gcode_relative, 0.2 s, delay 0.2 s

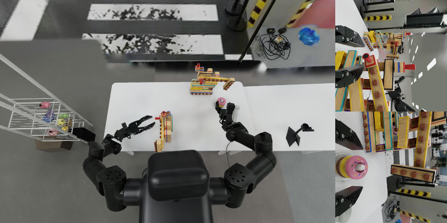R 596 -421 124, 88 -16 -46, -17 -99 1, 83. L 438 130 187, 42 -91 0, -91 -42 0, 44. Camera 47 22 1337, 37 0 -93, -2 -100 -1

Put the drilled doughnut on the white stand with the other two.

T1 G91 G1 X-8.2 Y1.2 Z6.1 A0.0 B0.0 C0.0 S83.6
T2 G91 G1 X-0.2 Y6.6 Z1.7 A-0.1 B0.0 C-0.1 S50.2
